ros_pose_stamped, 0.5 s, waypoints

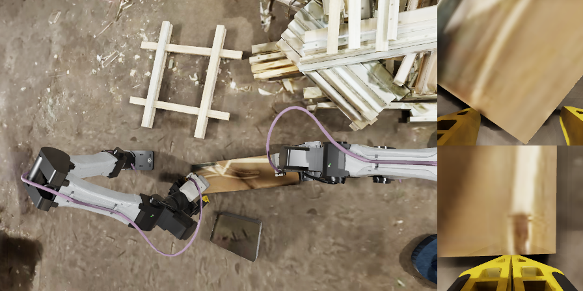R 3 -191 17, -3 32 -95, 99 13 1, 0. L -97 133 13, 24 -23 -94, -71 -70 -1, 60. Camera 4 -199 883, 5 29 -96, 1 -96 -29
right_pose: {position: {x: 0.0025, y: -0.1913, z: 0.0173}, orientation: {x: -0.650, y: -0.741, z: -0.112, w: 0.120}}
right_gripper: {position: 0.0000}
left_pose: {position: {x: -0.0966, y: 0.1331, z: 0.0133}, orientation: {x: 0.909, y: -0.382, z: 0.156, w: 0.061}}
left_gripper: {position: 0.0603}

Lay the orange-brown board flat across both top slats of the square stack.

right_pose: {position: {x: -0.0033, y: -0.1605, z: 0.0654}, orientation: {x: -0.638, y: -0.736, z: -0.149, w: 0.169}}
left_pose: {position: {x: -0.0946, y: 0.1086, z: 0.0553}, orientation: {x: 0.906, y: -0.366, z: 0.179, w: 0.113}}
left_gripper: {position: 0.0478}
